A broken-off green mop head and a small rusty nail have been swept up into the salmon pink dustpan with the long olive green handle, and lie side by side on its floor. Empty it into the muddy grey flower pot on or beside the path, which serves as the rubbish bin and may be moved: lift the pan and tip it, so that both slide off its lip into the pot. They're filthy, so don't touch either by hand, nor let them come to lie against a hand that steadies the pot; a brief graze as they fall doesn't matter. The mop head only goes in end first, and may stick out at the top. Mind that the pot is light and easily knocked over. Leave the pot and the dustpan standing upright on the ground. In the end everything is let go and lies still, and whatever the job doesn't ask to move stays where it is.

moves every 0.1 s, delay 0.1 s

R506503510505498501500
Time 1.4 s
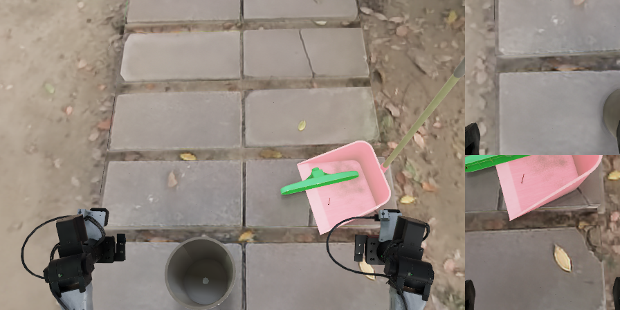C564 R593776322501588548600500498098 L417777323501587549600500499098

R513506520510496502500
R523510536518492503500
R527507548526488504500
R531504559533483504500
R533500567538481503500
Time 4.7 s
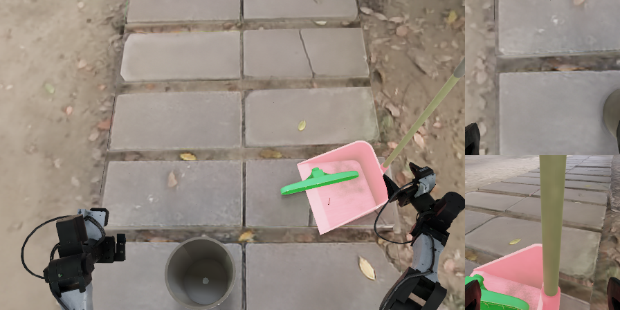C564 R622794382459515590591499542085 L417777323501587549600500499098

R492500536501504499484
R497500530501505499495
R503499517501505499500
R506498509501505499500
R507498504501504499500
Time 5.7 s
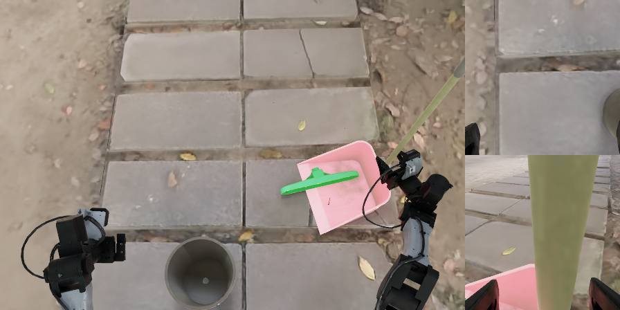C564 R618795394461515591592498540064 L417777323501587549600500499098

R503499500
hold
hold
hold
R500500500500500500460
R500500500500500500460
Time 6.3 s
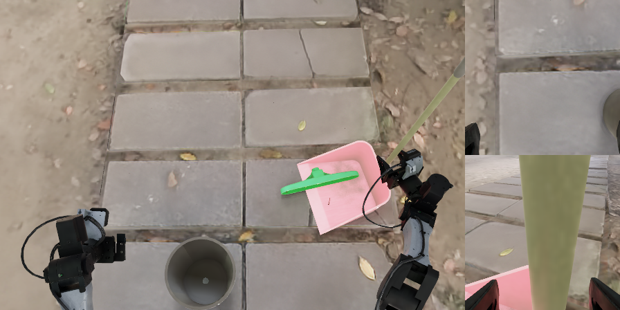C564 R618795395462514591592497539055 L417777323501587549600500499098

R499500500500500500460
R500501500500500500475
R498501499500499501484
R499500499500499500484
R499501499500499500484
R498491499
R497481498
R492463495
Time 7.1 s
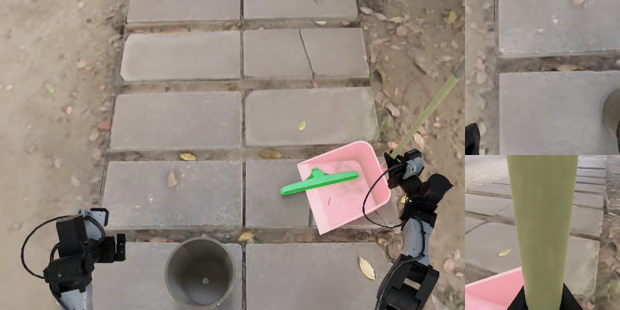C564 R619795395462515591592498538016 L417777323501587549600500499098

R488446492
R478427486501497501490
R467410479502495502490
R454396473505491502490
R445387469508489502490
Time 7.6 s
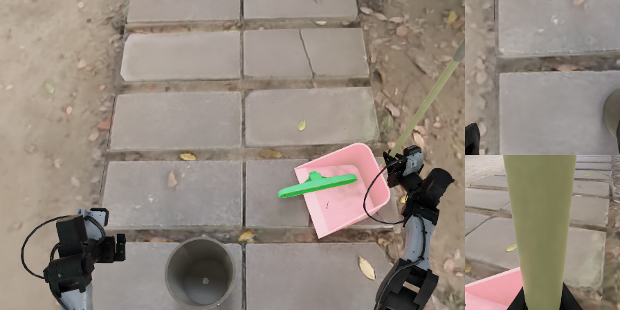C564 R615790394461522589592504539016 L417777323501587549600500499098

R438391464509487503490
R434402459507485505490
R430416456505484507490
R428425454503484508490
R427432452503485508490
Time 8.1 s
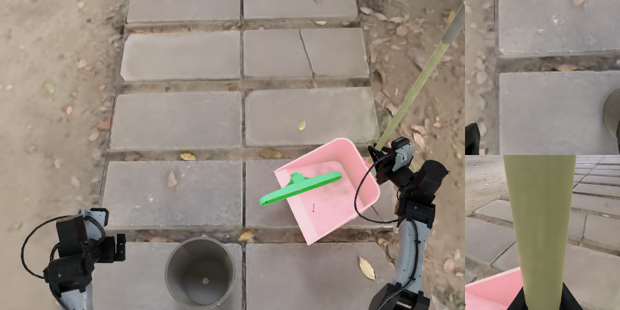C564 R593765385448520583585505552016 L417777323501587549600500499098

R426436449504485507490
R427443446504487507490
R429452444503488507490
R436462447502491507490
R444467451502495506490
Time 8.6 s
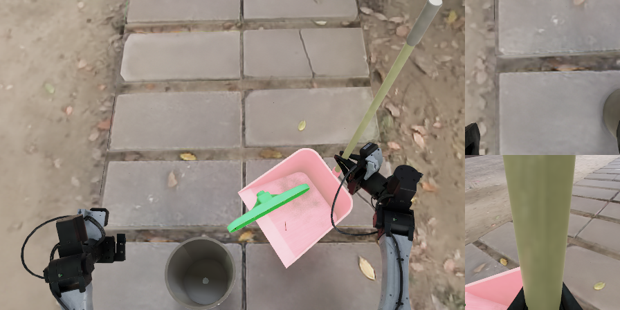C564 R567754372435517574575508565016 L417777323501587549600500499098

R458471459503499505490
R469473465503501505490
R484472475504502505490
R495472482505503505490
R500471487506503505490
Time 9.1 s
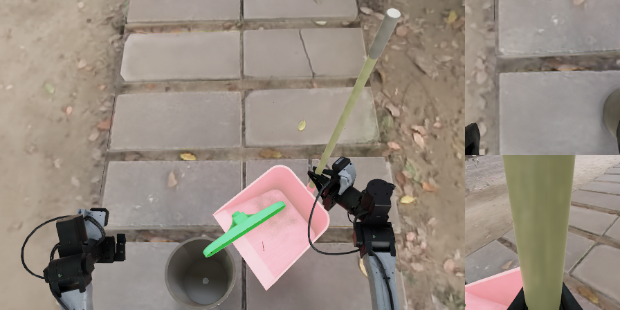C564 R551754362431519570572511569016 L417777323501587549600500499098

R501470487506502505490
R500467485507501505490
R499466484507500505490
R498468485507500504490
R498474489507499503490
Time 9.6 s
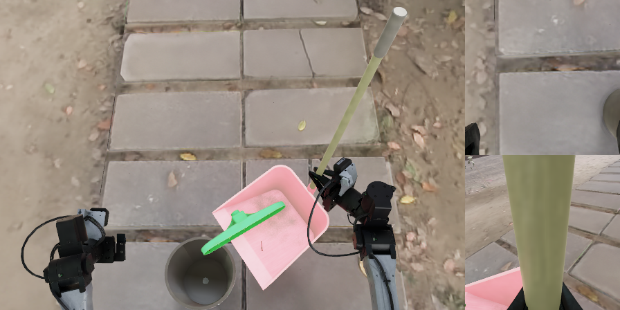C564 R552751361433517572574512567016 L417777323501587549600500499098

R499485495504499502490
R499496501
R499502503
R500503503
R500503503
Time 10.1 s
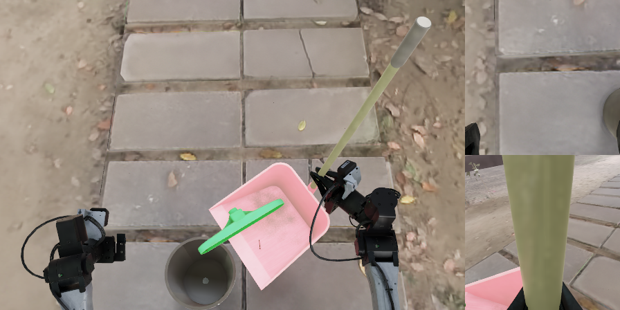C564 R552745358432512572573510568016 L417777323501587549600500499098

R500503503
R500503503
R500503503
R500501502
hold
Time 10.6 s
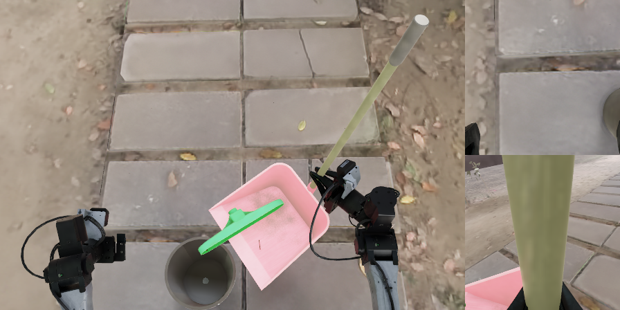C564 R551746359431512572573511568016 L417777323501587549600500499098

hold
R500498499
hold
hold
hold
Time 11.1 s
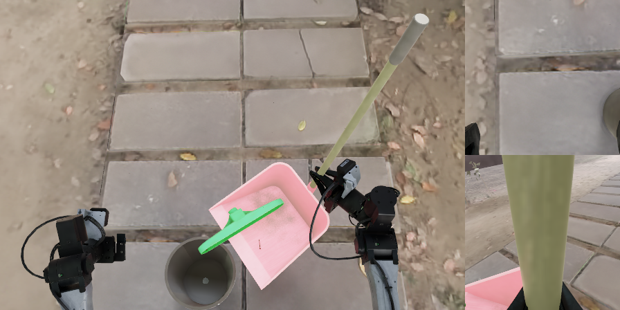C564 R551746359431512572573511568016 L417777323501587549600500499098

hold
hold
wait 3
R493497495502500497490
R486495490504500495490
R473493480506500491490
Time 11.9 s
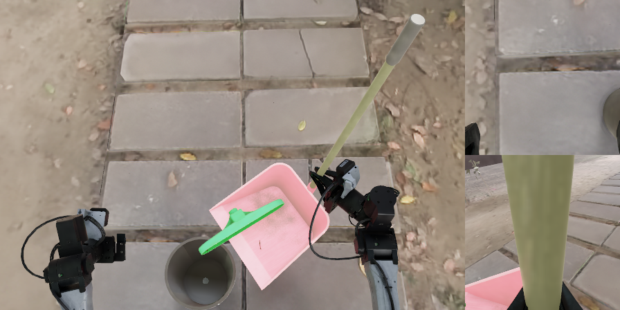C564 R551747359431513572573510568016 L417777323501587549600500499098

R465489472509501489490
R460486464511501487490
R460487461513502486490
R462491464512504485490
R464496470512506484490
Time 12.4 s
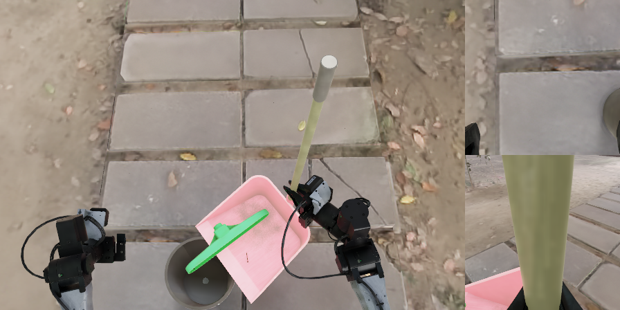C564 R532743347429516569569493572016 L417777323501587549600500499098

R471497478511507484490
R478493484511508485490
R488484490512509487490
R493475493514508490490
R494474497513507492490
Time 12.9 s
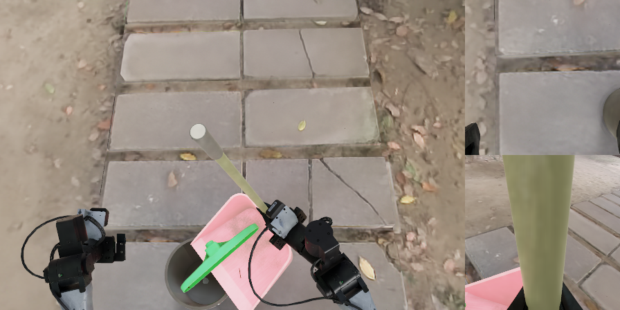C564 R516744335432525570565475572016 L417777323501587549600500499098

R493479499512506493490
R491484499510505493490
R489486498510504493490
R489485498510503493490
R489482497511503494490
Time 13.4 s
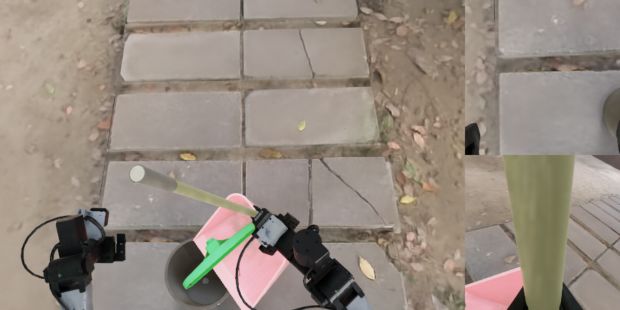C564 R510740330436526572562462569016 L417777323501587549600500499098

R489480497511504494490
R489480496511504494490
R486480495512504493490
R485481494512504493490
R484483494513504492490
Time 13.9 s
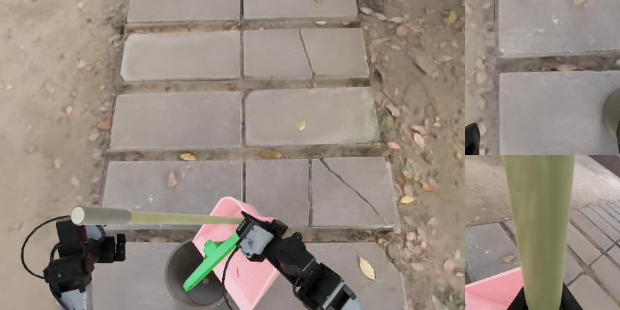C564 R503736325437527573557453567016 L417777323501587549600500499098

R485484494512504492490
R492486500511505494490
R499487505509505496490
R504488508508505499490
R504489507507504500490
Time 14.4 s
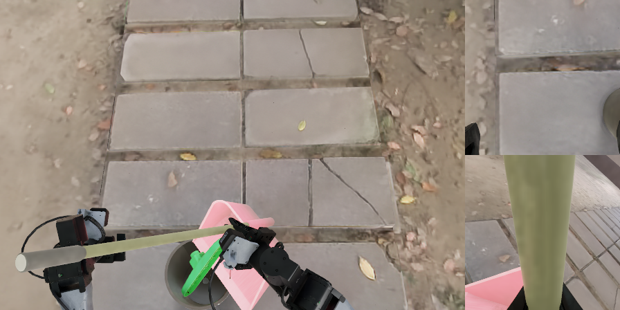C564 R498735322439527574554445564016 L417777323501587549600500499098

R503490507506504500490
R503490507506504500490
R503491506506503500490
R502491506506503500490
R501494505504502500490
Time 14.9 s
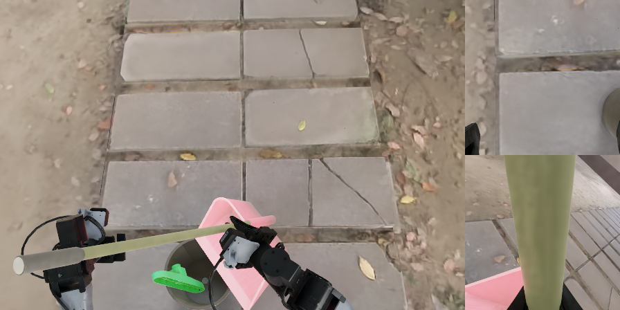C564 R499732323441524577555442560016 L417777323501587549600500499098

R499499502
R498502500
R497504499
R497504498
R498503498
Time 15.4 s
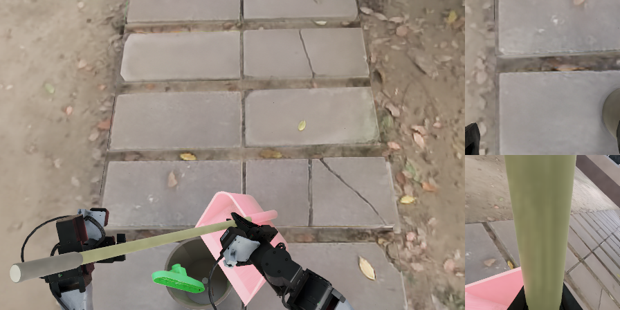C564 R499731324442522579556441558016 L417777323501587549600500499098

R498503498
R499502498
R499502499
R500502499
R500503499
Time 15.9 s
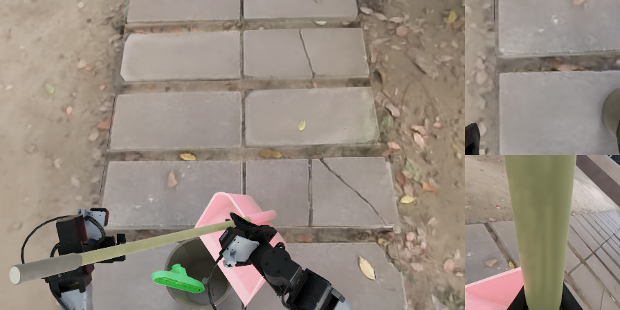C564 R499731324441522578556441559016 L417777323501587549600500499098

R500503499
R501503500
R501502500
hold
hold
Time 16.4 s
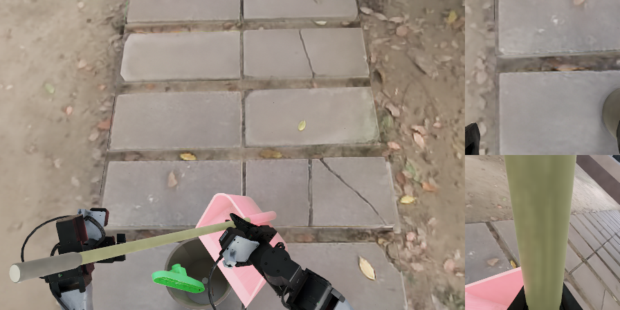C564 R499732324441523577555442559016 L417777323501587549600500499098

hold
R510499507
R519497513
R528495518
R533493518
R538491517501498501490
R542489516501496503490
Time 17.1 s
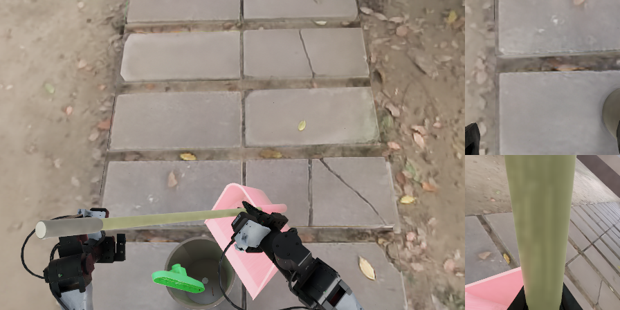C564 R507733333444525579558443559016 L417777323501587549600500499098

R550490521500496506490
R555494525499496507490
R556503529497496508490
R553510532496495510490
R549514532495494512490
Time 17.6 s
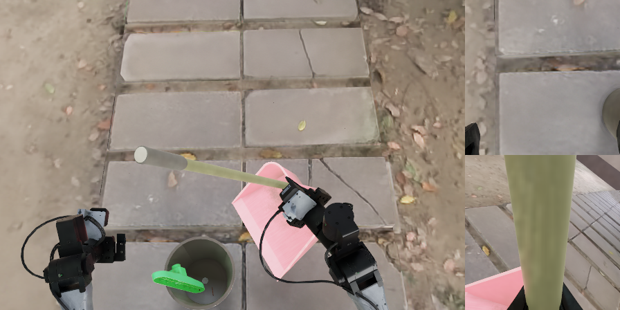C564 R537732349449524583567451556016 L417777323501587549600500499098

R547515533495494513490
R545518536495495514490
R546524538495495514490
R548530538494496515490
R550531537494497515490
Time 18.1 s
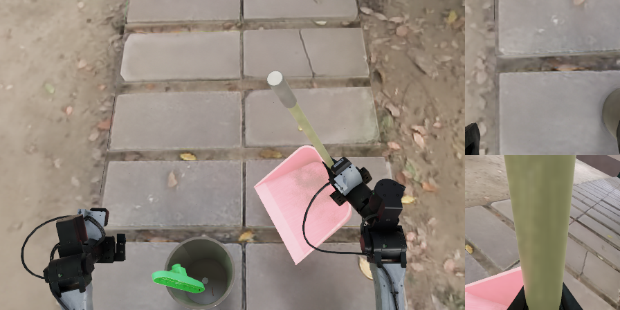C564 R560738363450521584576464554016 L417777323501587549600500499098

R550532536494498515490
R550533534495499515490
R550536532495499515490
R551540531495500515490
R552544530495501515490
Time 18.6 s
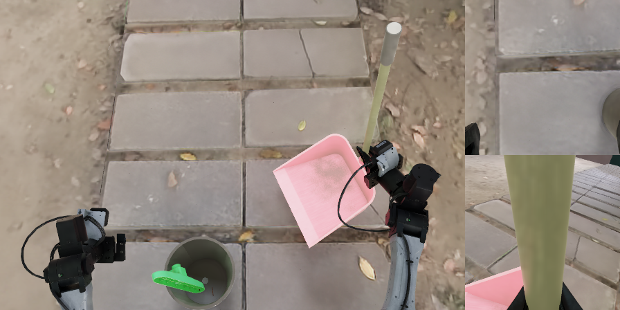C564 R586750379453518586584480550016 L417777323501587549600500499098

R552547529494502515490
R551551527495503513490
R550554526495504512490
R542559522497504509490
R534564518498504506490
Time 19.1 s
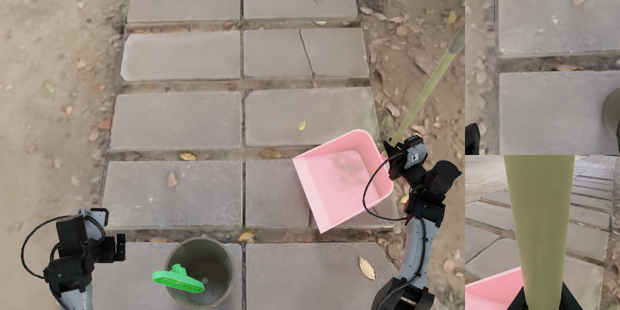C564 R611768391460516590591493542016 L417777323501587549600500499098

R519563511499502505490
R509559506499500504490
R502545502499499503490
R499532500499499503490
R497523498499499503490
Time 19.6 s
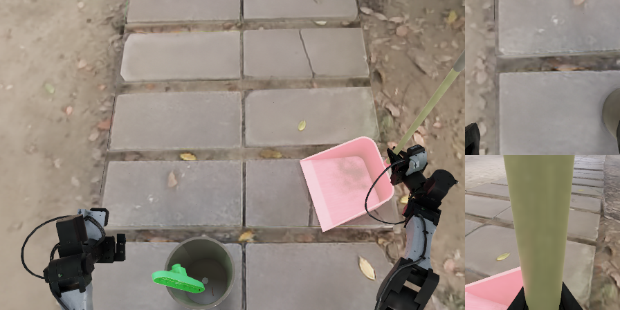C564 R619790395463515592592495538016 L417777323501587549600500499098

R497521497499499503490
R497521497497499504490
R497520498496498504490
R497519498495498505490
R497519498495498504490
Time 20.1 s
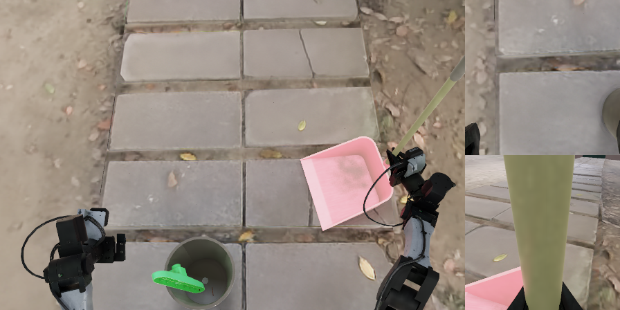C564 R619791395463512592592493538016 L417777323501587549600500499098

R496519498495498504490
R496519498495498504490
R496519498495498504490
R497517497495499503490
R497513498496499502490
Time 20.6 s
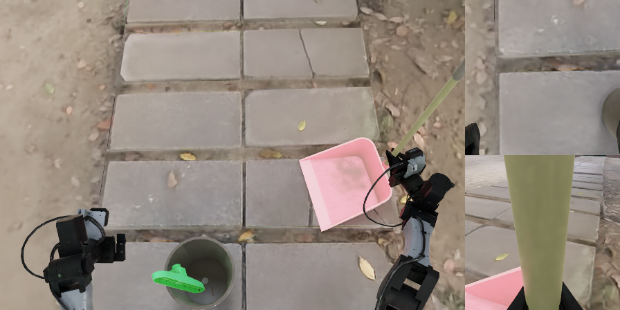C564 R619793395463513592592496538016 L417777323501587549600500499098

R498509498
R498505499
R499504499
R499504499
R499504499
R499504499
R499504499
R499503499
R499503499
R499503499
R499503499
R499503499
R499503499499499500524
R499503499499499500524
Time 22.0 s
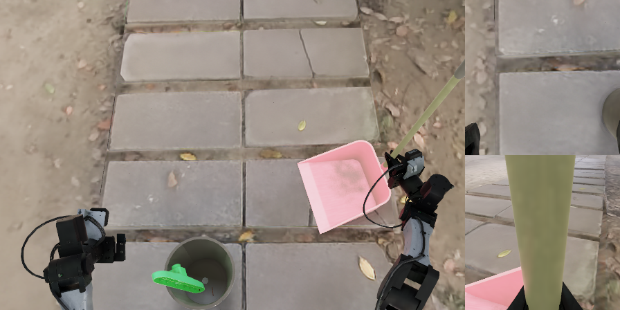C564 R619795395462514592592497538019 L417777323501587549600500499098

R499502500499500500520
R503499502
R504498502500503501500
R504498502501503501500
R507497496501503501540
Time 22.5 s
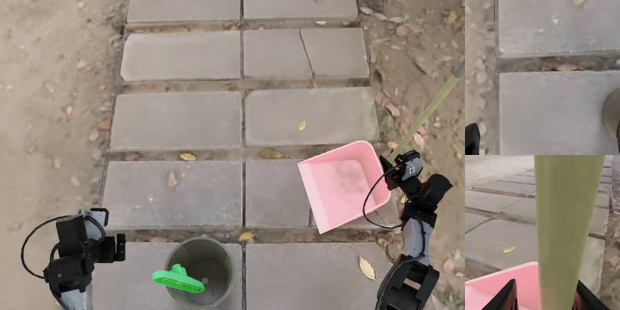C564 R618796394460516590591497541039 L417777323501587549600500499098

R509495488501503501540
R514492476501502501540
R518483465502501500520
R521472458505501498511
R520467456506499497500
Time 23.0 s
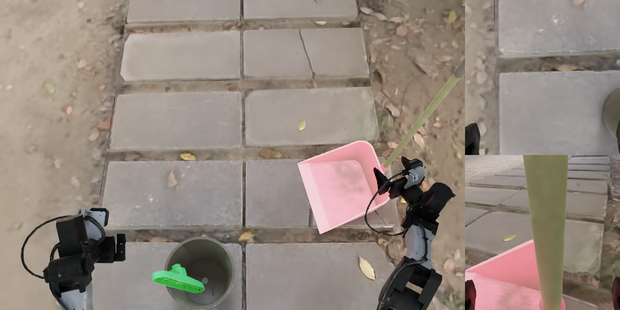C564 R622801387462518591592503538097 L417777323501587549600500499098

R512472463506498497500
R507479470504497497500
R500487481503497498500
R498489489502497498500
R496488494503497499500
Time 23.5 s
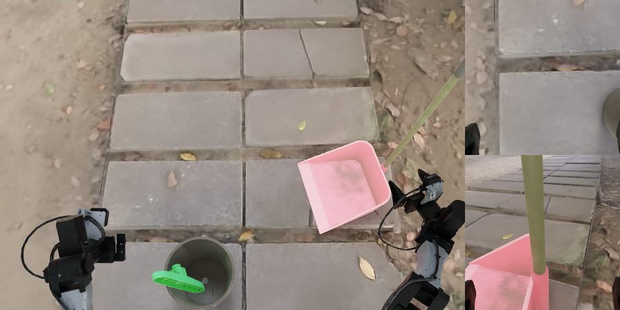C564 R628795375464516592593500537097 L417777323501587549600500499098

R497487496503498499500
R497487496503498498500
R497487497503498498500
R498488497503499498500
R498491498
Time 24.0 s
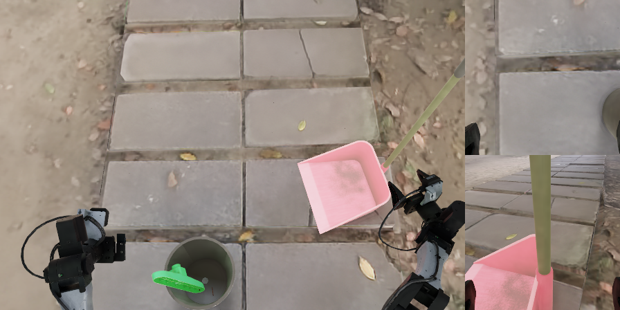C564 R627794375462515591592500539097 L417777323501587549600500499098

R499495499
hold
hold
hold
hold
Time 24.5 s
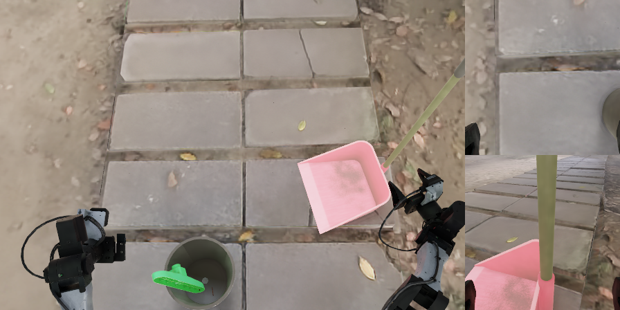C564 R627792374461514591592498539097 L417777323501587549600500499098

hold
hold
hold
hold
hold
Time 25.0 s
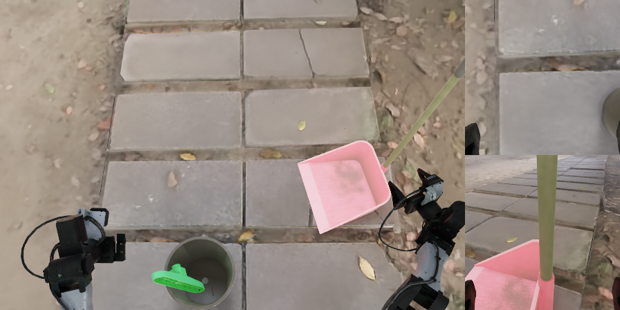C564 R627792374461514591592498539097 L417777323501587549600500499098

hold
hold
hold
hold
hold
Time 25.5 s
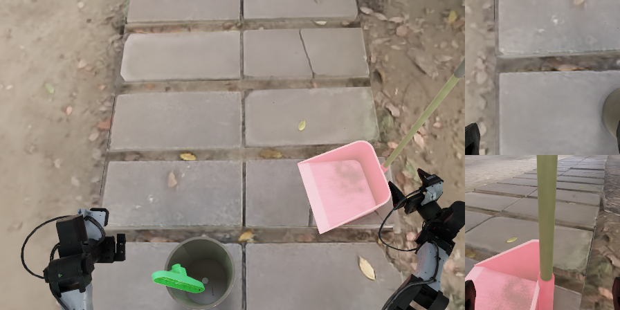C564 R627792374461514591592498539097 L417777323501587549600500499098

done
